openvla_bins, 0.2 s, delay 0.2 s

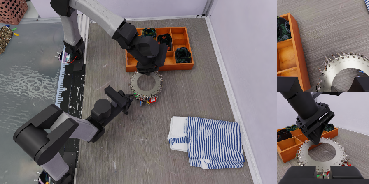R -24 23 851, 67 -59 46, 74 60 -31, 2. L 47 -100 893, 55 40 73, -23 91 -33, 28. Camera 832, 0 -45 -89

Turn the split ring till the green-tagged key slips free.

128 128 128 128 128 129 0 129 127 128 128 128 128 0
